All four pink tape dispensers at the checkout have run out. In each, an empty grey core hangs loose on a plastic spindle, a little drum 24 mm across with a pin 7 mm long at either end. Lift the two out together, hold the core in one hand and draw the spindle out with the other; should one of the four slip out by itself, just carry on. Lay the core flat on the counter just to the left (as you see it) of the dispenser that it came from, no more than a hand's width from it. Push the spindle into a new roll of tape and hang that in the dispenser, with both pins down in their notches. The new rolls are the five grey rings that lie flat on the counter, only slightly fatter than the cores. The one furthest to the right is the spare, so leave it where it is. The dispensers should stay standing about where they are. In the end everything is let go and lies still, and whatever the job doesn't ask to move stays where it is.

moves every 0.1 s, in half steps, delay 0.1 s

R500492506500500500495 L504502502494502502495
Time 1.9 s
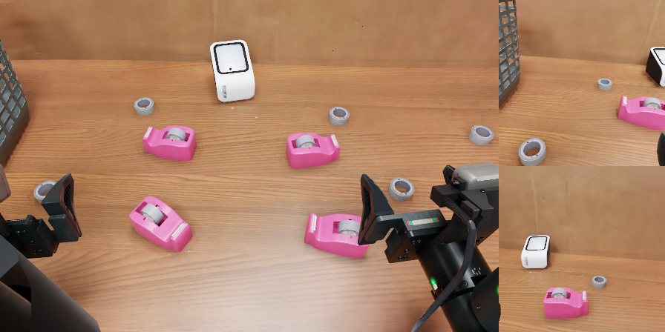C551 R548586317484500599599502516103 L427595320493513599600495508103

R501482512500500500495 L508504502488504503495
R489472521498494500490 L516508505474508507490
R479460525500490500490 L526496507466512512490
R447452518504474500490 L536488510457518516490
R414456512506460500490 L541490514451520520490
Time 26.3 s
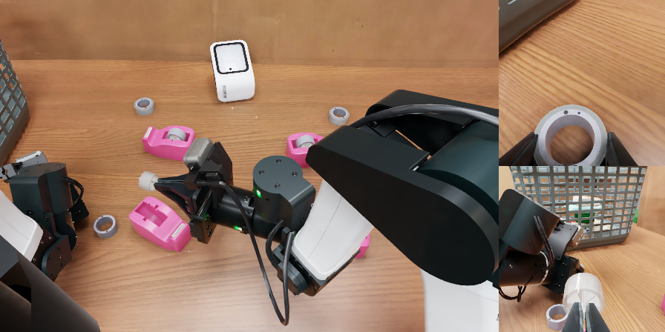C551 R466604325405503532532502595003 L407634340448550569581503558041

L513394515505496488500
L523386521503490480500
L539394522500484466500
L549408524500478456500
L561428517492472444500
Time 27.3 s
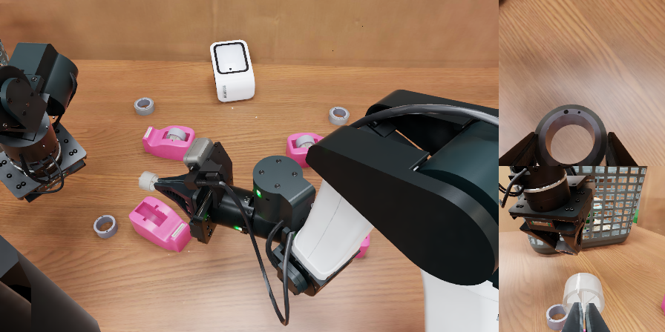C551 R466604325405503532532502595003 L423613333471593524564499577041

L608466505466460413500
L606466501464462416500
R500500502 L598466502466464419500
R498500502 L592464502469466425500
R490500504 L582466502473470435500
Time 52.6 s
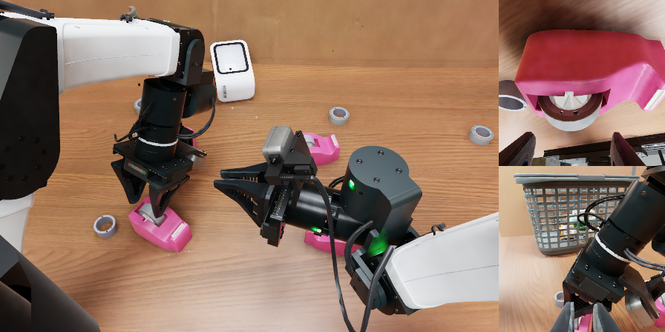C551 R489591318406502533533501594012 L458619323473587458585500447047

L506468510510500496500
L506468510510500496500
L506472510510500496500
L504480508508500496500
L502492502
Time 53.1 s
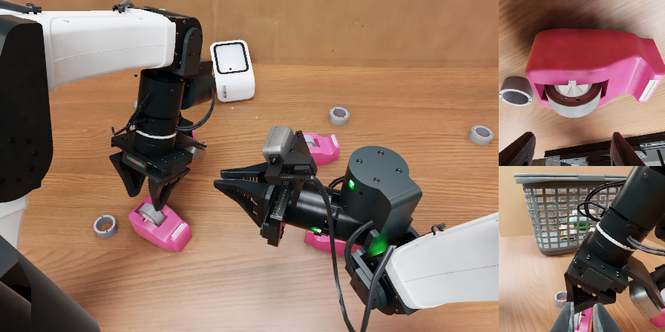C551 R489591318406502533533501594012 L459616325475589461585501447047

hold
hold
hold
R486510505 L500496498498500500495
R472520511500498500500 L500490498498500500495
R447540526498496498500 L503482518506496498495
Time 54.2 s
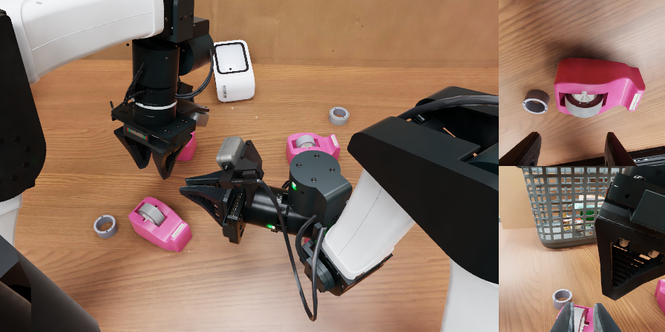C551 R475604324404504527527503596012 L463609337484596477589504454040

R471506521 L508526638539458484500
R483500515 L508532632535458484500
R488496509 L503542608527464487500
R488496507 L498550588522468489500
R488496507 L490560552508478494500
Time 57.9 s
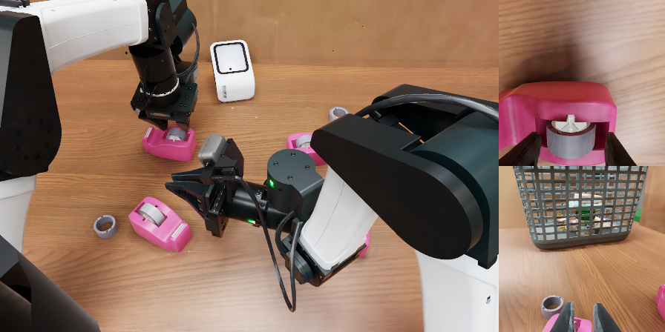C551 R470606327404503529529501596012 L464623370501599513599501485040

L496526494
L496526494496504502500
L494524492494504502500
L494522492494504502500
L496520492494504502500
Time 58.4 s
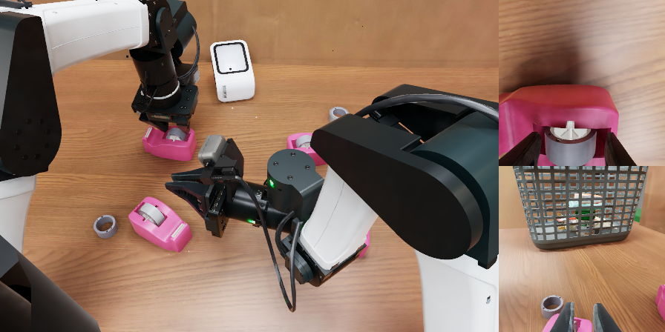C551 R470606327404503529529501596012 L464624370501599513599501484040

L494520492494502502500
L494520492
L496516492
L496510494
L498504498
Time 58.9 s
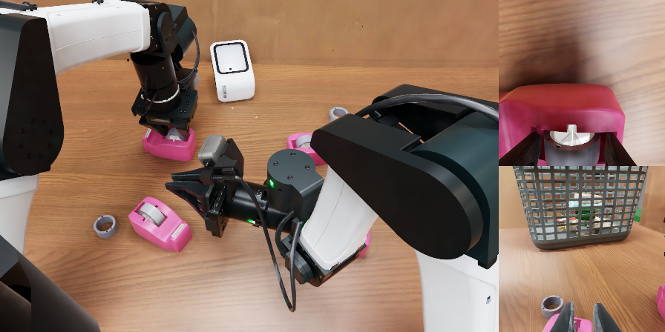C551 R470606327404503529529501596012 L464626370501599511599501484040

hold
hold
L500500498500500500495
L500500500500500500495
L500500500500500500490
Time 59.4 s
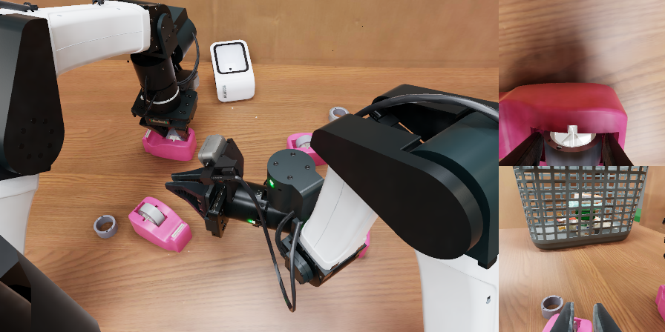C551 R470606327404503529529501596012 L463627369501599511599501483037

L502498500502500500490
L502498500502500500490
L500498500500500500495
L500498500500500500495
L502494504500500498495
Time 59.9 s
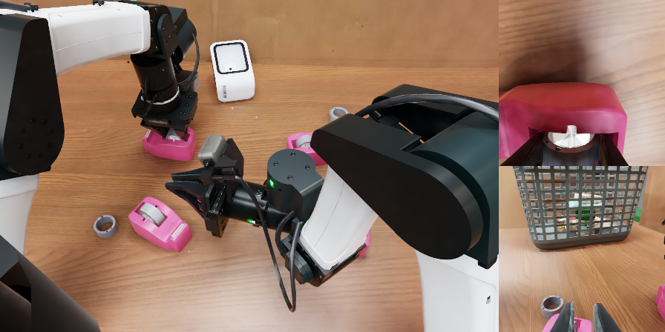C551 R470606327404503529529501596012 L464627369501599511599501483034

L502490506500500498505
L502484508
L503478512
L505470514
L505466516
L505456514
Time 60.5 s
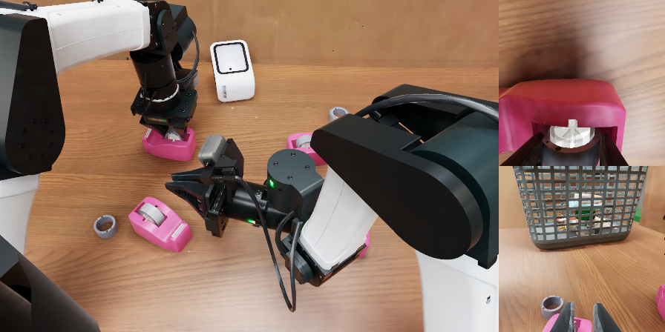C551 R470606327404503529529501596012 L463625369501600510599501483034

L505446514
L502438506506490498500
L500432500508482498500
L491426476508458498500
L486408463512438497500
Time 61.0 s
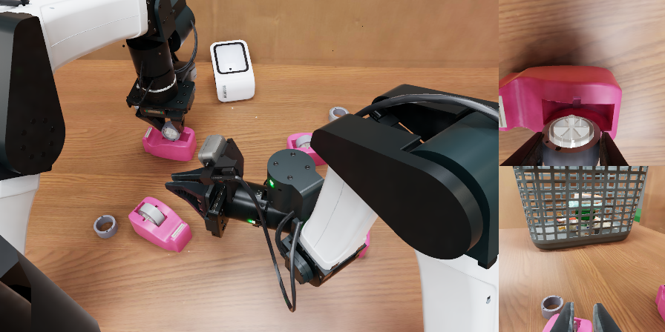C551 R470606327404503529529501596012 L463620367499600506599501487034

L477400439514414499500
L473408425512396501500
R488500503 L466436413510384502500
R478500505 L468456407508376502500
R466500512 L470468407508376504500
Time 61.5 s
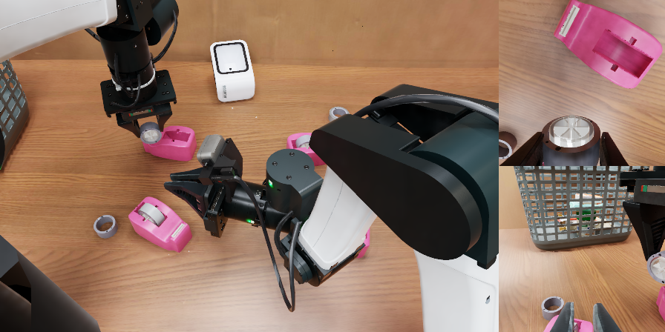C551 R469605327404502528528501596012 L457609353494600506591503541034

R465504518 L470470411510376504500
R463506520 L474472421512388503500
R465506520 L477474431510398504500
R473506517 L484476451510424504500
R483504515 L488478466510444504500
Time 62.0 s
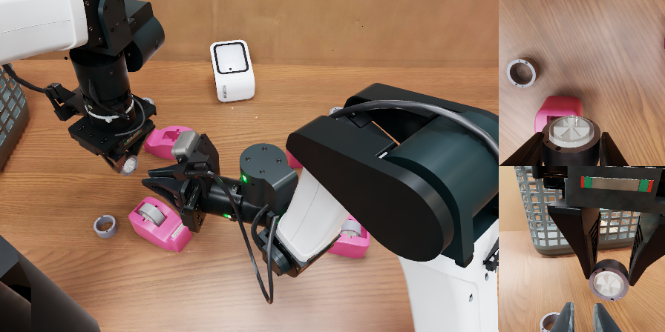C551 R461605329403502526526500597012 L451608336489599500545505589034

R493504512 L495478480508466504500
R498506510 L498478490508480504500
R500506510 L500480494506490504500
R500506508 L500480494506494504500
R500506508 L500480494506496502500
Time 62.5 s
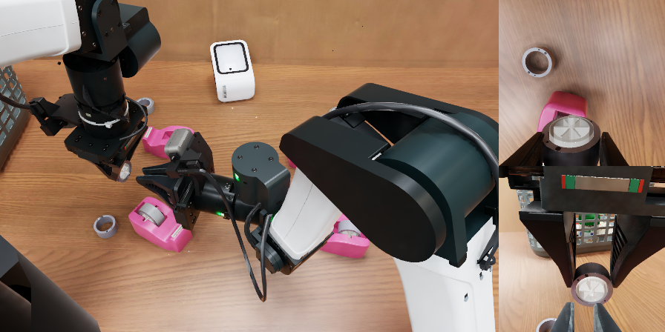C551 R459605330404502527527500596012 L450608334488599499528504596034

R500506506 L500480494506498502500
R500504506 L500482496506498502500
R500502504 L500490498
hold
hold
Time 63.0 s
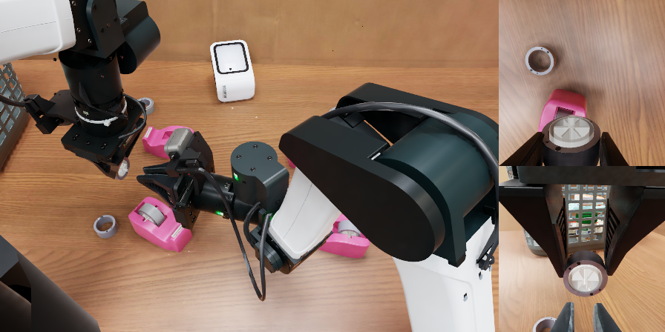C551 R459606330404503528528501596012 L451605333487599502526502596034

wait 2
R496500500
R492500504
R484500507
R478498507
R478498507
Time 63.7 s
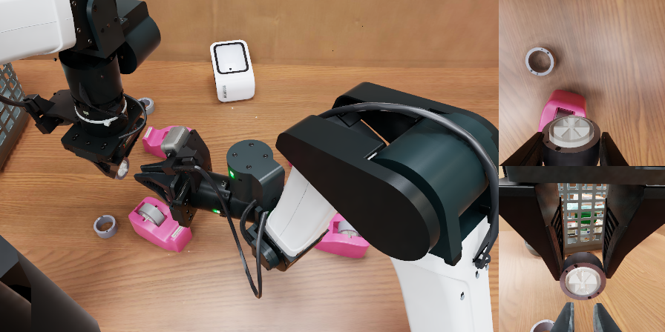C551 R457606331404503528528501596012 L450605333487599502526501597034

R480498505
R484500505
R486500505
R490500504
R492500502
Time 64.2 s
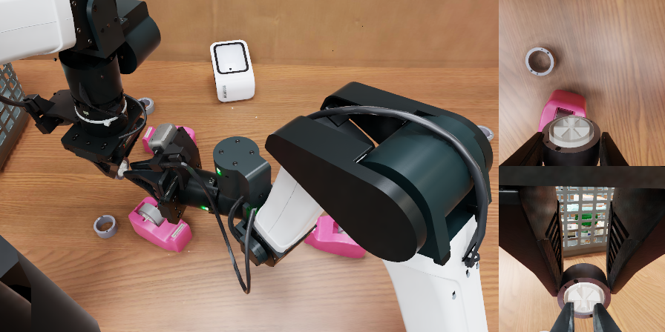C551 R453606332404503528528501596012 L450605333487599502526501597034

R496500502
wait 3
R498500500
hold
R496500500
R496500500
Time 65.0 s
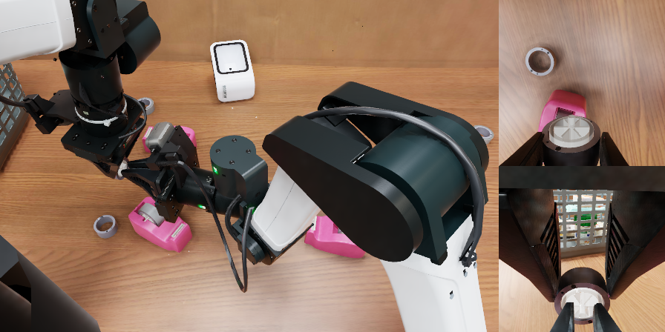C551 R453606333404503529529500596012 L450605333487599502526502597034

hold
hold
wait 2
R500502500500500500495
R500502500500500500495
R500500500500500500495
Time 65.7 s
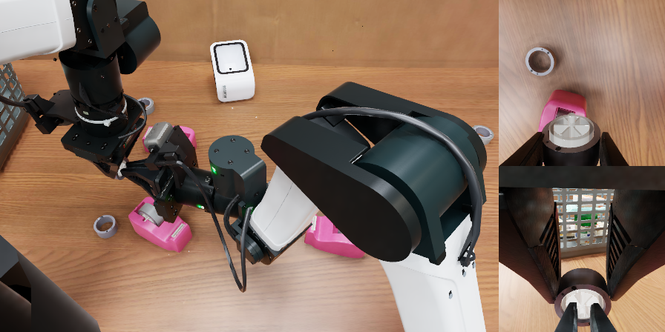C551 R452606333404503528528501596007 L450605333487599502526502597034

R500498500500500502495
hold
hold
hold
R500498500500500500505
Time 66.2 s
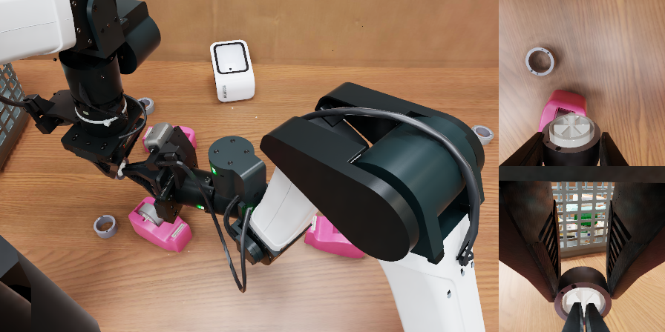C551 R452606333404503528528501596003 L450605333487599502526502597034

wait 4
R506498498
R514498495
R528498491
R541500486
R553502482
R559498481
R551496482 L496500506504506502500
R543496484 L494500510506510504500
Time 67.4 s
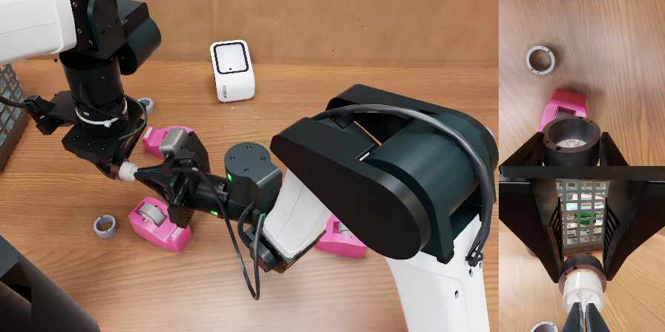C551 R458607331404503529529501596003 L451605333487599502526502596034

R529490487 L489506521514524509500
R520486489 L486508535525534513500
R516484489 L480508543531548519500
R516484491 L474510547535558522500
R516486491 L468512553539568528500
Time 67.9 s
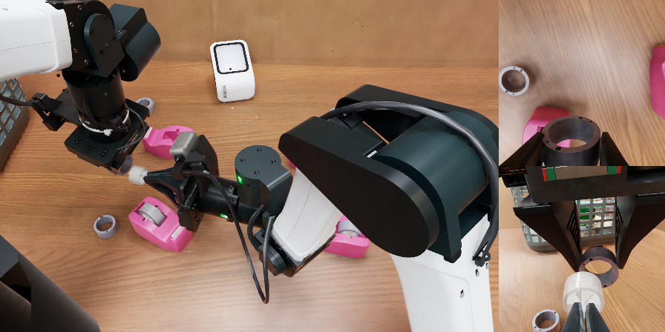C551 R460608330404504529529502596003 L450608339486597518541489590034

R516486491 L462514556540576534500
R512488493 L459516558542580540500
R506494496 L453520558542584544500
R502498498 L454522556542586548500
L460526554540588548500
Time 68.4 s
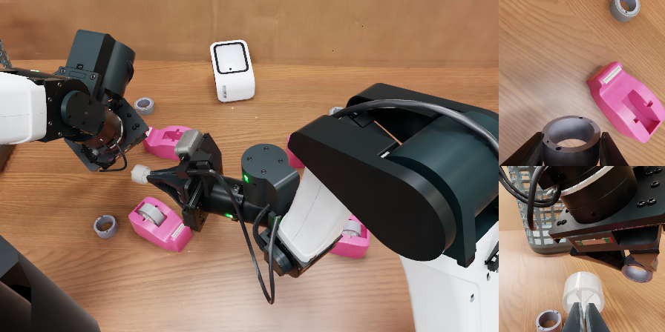C551 R462606329404503528528502596003 L445612353490580559579470554034

L470528549536588546500
L478532549536588544500
L488542545530586541500
L498552536526582539500
L505546532525574531500
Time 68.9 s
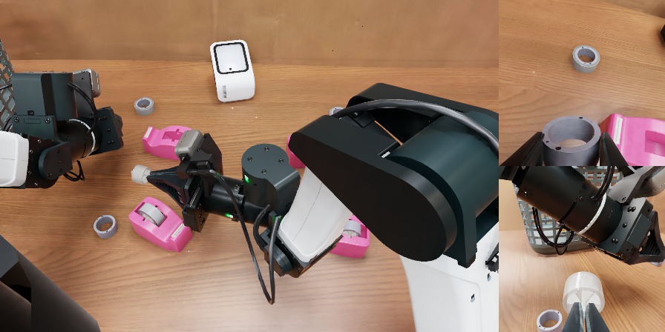C551 R462606329404503528528502596003 L437615367506555583598482504034

L509544528525568527500
L511550516517554519500
L511550512513542513500
L510544508510528508500
L506542508508518504500
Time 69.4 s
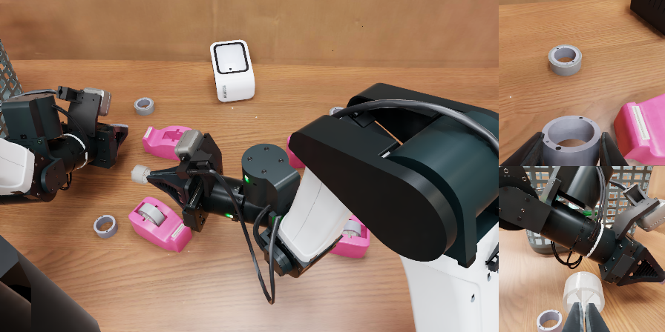C551 R462606329404503528528502596003 L436624371527547584596496472034

L502538506504510502500
L498538502502506502500
L496524502
L496516502
L496510500
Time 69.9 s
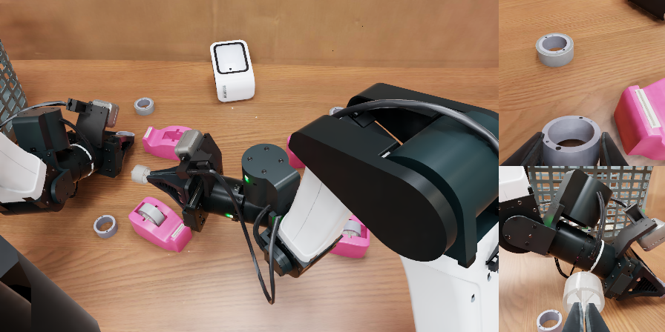C551 R462606329404503528528502596003 L437630372530545584595498467034

L496510500
L496510500
L496510500
L496508500
hold
hold
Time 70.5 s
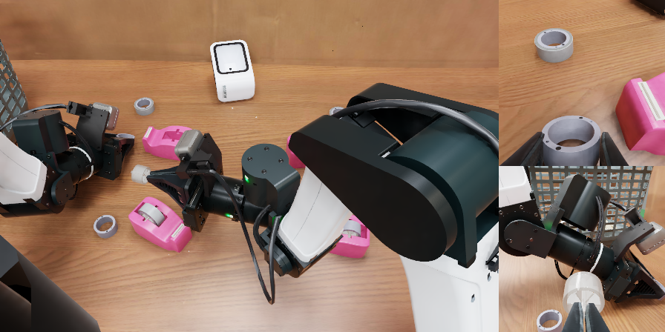C551 R462606329404503528528502596003 L437631372531545584594498466034

hold
L500498502500500500514
L500498502500500500513
L498498502500500500507
hold
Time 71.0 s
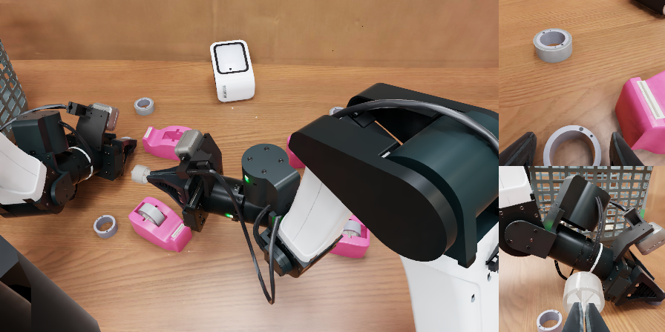C551 R462606329404503528528502596003 L437631372531545584594498466046

hold
hold
L500486504
L500474504
L501452514502502500500
L499422528506506502500
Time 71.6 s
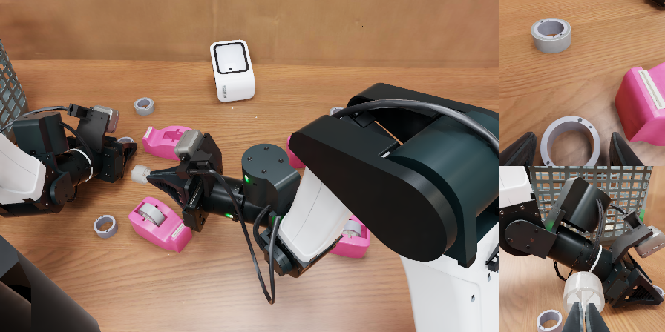C551 R462606329404503528528502596003 L437633370532549581594496466046

L499412564506516506500
L498418590502524508500
L501444606500530510500
L505474608498532510500
L512514580496528508500
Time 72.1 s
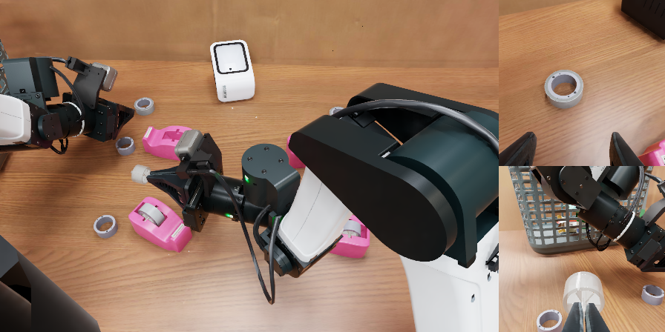C551 R462606329404503528528502596003 L436622386539554575590497456046

L515528557498522506500
L516526535500514504500
L515522523502510502500
L517518511500506500500
L514514509
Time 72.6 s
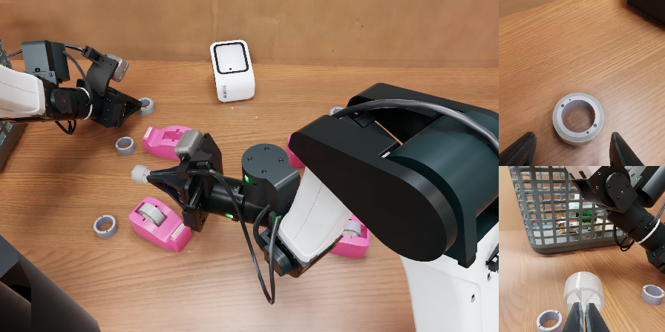C551 R462606329404503528528502596003 L437627396544557569585498447046

L512504507
L510498508
L510496506
L510496508
L510496506
L510496506
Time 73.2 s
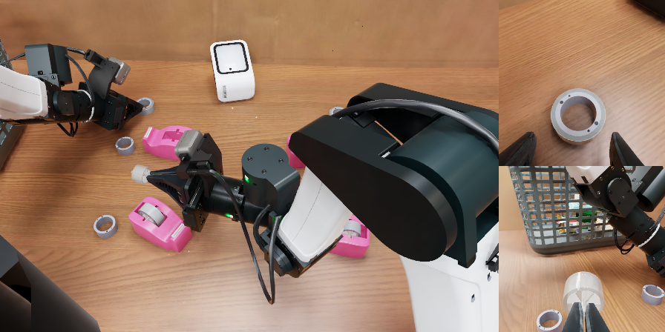C551 R462606329404503528528502596003 L437629396545558569585497447046

L510498504
L510498504
L508498502
L506500502
hold
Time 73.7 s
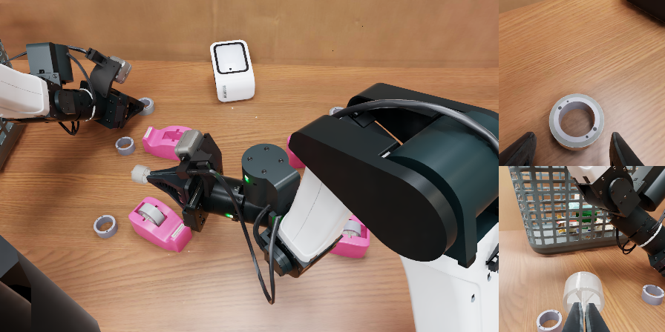C551 R462606329404503528528502596003 L438629397545557569584498446046

hold
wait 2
L502502502500500500506
L504504504500500500506
L508510508
L511514512
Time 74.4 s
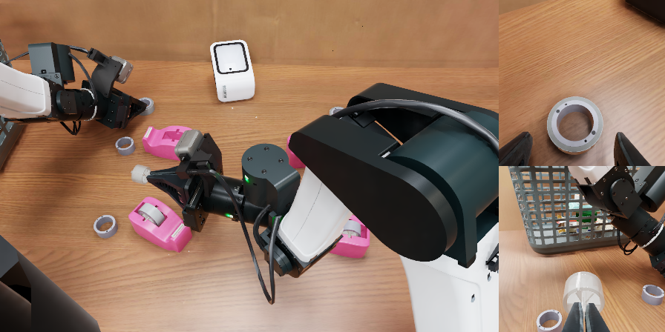C551 R462606329404503528528502596003 L438629397546557569584498446051

L509518512
L507520512
L503520512
L501520512
L498516508
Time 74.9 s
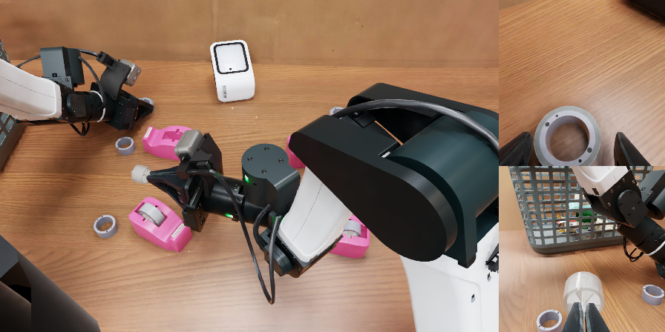C551 R462606329404503528528502596003 L441632400547556568583498444051

L496512506
L496506504
L494504504
L494504504
L492504502498494500500
L492504502498494500500
L492504502498494500500
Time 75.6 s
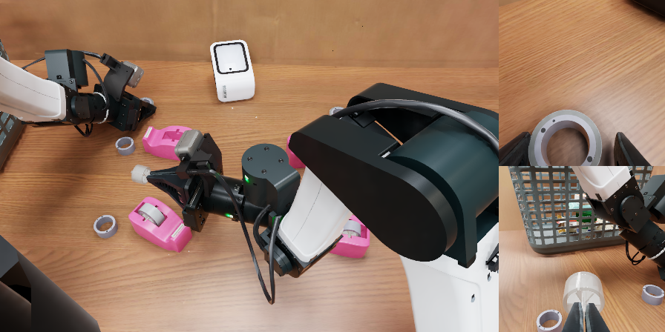C551 R462606329404503528528502596003 L442634400547556568583498444051

L494504500
L496504500
L496504498
L498504498
hold
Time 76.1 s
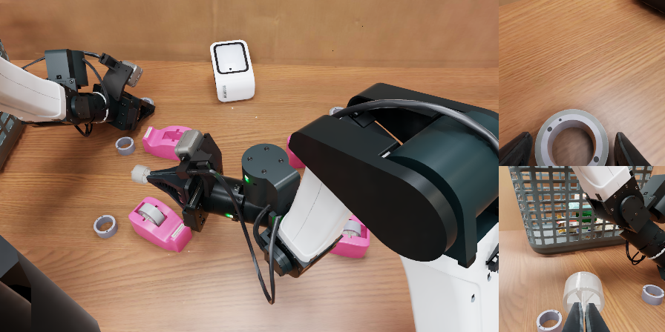C551 R462606329404503528528502596003 L441634401546556569584498446051

L500504498
L500504498
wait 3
L500502498500500500495
L500500498500500500495
L500502496498500500490
L500502496498500500490
L500502496498500500490
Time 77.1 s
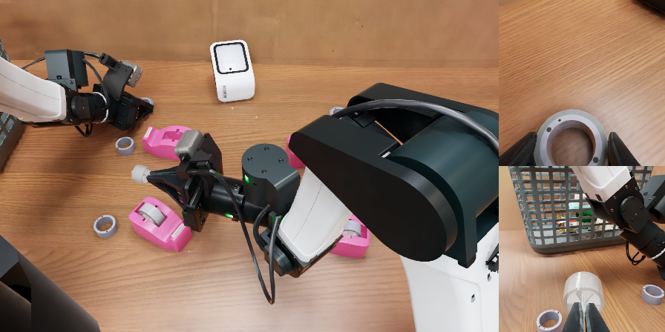C551 R462606329404503528528502596003 L441634401545556569584498446042

L500502496498500500490
L500502496498500500495
L500502498498500500495
L500488498500500500495
L500474498500500500505
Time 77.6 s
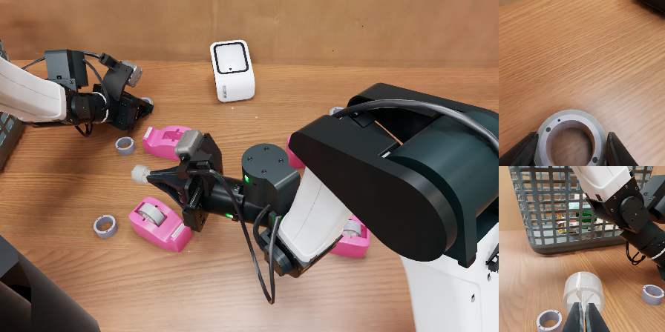C551 R462606329404503528528502596003 L441634401545556569584498446041

L500448496
L500420496498498500500
L500396494496492498500
L500374496498486496500
L502372492494476492500
L503386484487470489500
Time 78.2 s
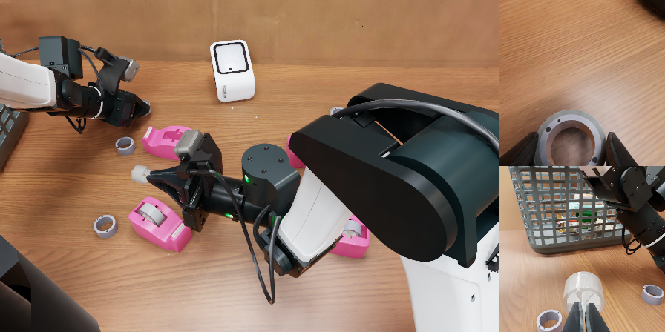C551 R462606329404503528528502596003 L441628395544565562586489451041

L505412468475460485500
L504432454465452482500
L501442440457444480500
L501446432451438478500
L501448426447432476500
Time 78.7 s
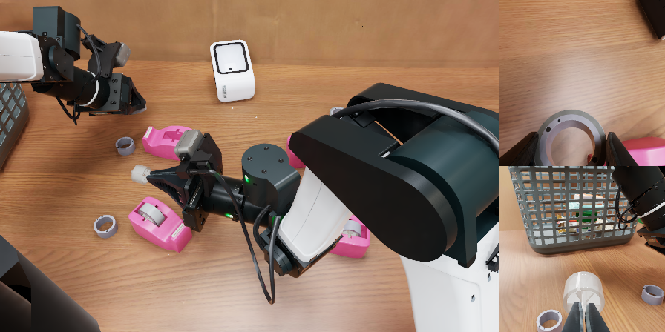C551 R462606329404503528528502596003 L443620382535579550593470480041

L503446428445428474500
L503438434447426476500
L505428440449424476500
L505426440451424476500
L509430440451424476500
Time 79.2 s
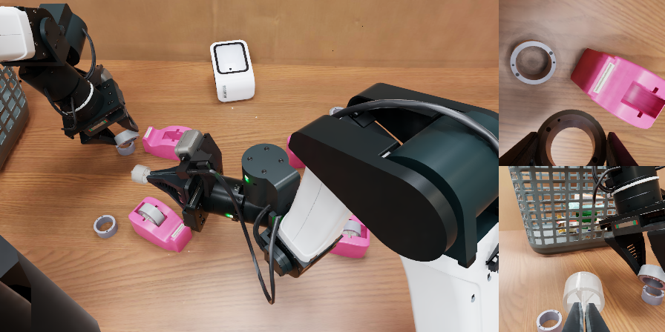C551 R462606329404503528528502596003 L444618360531593517585464540041

L511436439451428476500
L513438441451428474500
L514442447455432474500
L512444451459436476500
R498500500 L508446460465442478500
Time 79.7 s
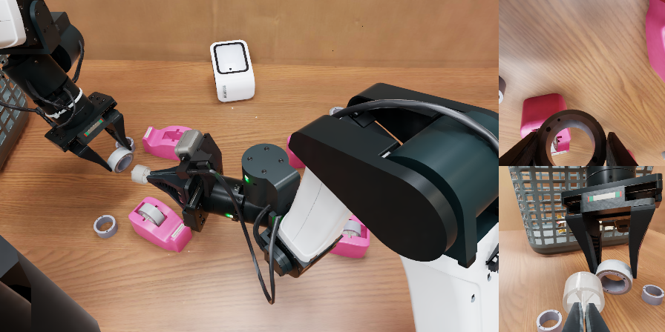C551 R462606329404503528528502596003 L447613342539591490555485582041

R496500500 L508450462469448479500
R490502502 L511458467475458483500
R484502505 L511466467477464485500
R478502507 L513472477485476489500
R474502509 L513474485494486492500
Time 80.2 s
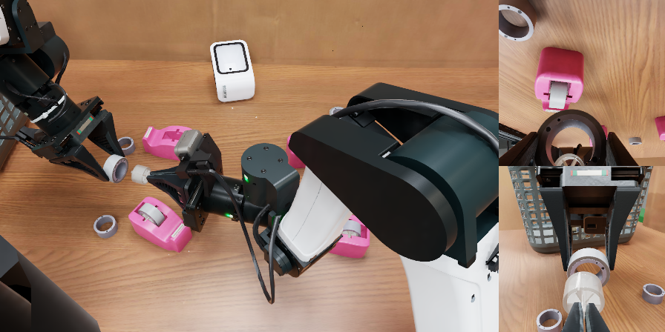C551 R462606330404503528528502596003 L448608335551584482531502595041

R472506507 L516476491500494494500
R474512505 L518478491
R478516505 L514478491504498496500
R482520505 L514478493
R486520503 L510478496506500496500
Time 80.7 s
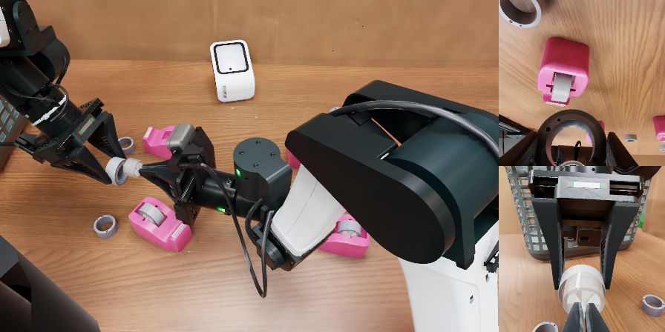C551 R459604331404501528528501596003 L450608333552583481527505596041

R488520501 L510478496506500496500
R488520501 L508480496506500496500
R488520501 L508480496506500496500
R490516500 L506482498
R494508502 L504490498
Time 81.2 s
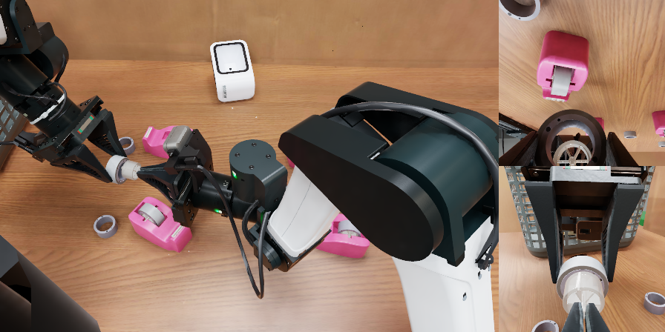C551 R458606331404502528528501596003 L450606333553583483527503596041

R498502502 L504496498
hold
hold
hold
hold
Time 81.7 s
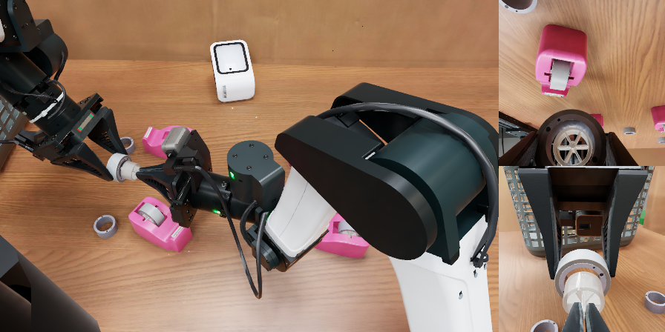C551 R458606331404503529529501596003 L451605333554582483527502596041

L502500500
L508500498500504502500
L516500495500506502500
L522500495500508502500
L518500495500508502500
L514500495
L506500500
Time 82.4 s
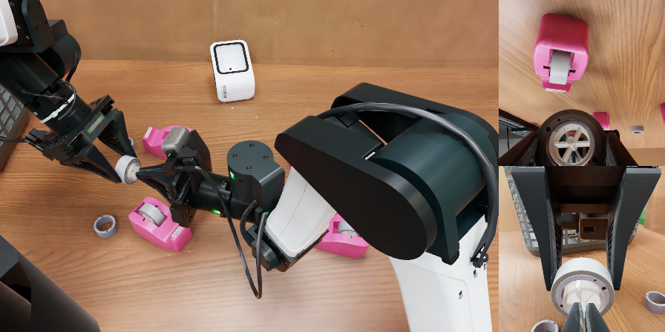C551 R458606331404502528528501596003 L455605332553582480532502595041

hold
hold
hold
L500500502500500502526
L500500502502500504526
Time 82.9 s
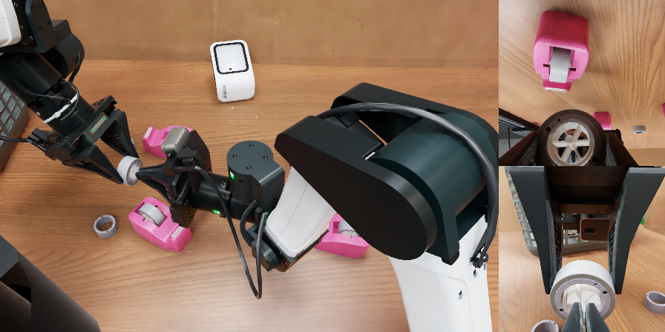C551 R458606331404503528528501596003 L455605332553582480533502594047

L498500502505500516514
L496502502509498530500
L494506502514496545500
L490510502519492557500
L484512503519490567500
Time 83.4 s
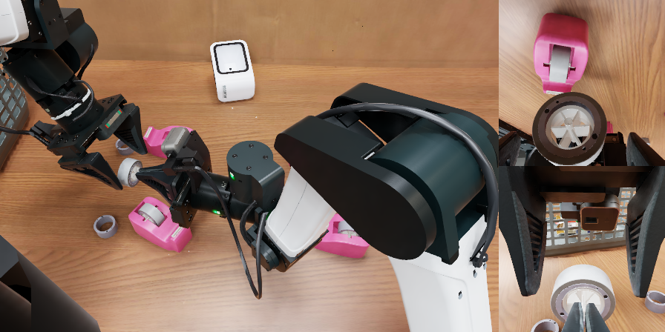C551 R458606331404503528528501596003 L457604331541590484534501594066

L478514505519486573500
L472514509519486573500
L468514511521484571500
L467510514519486557500
L469506515518488545500
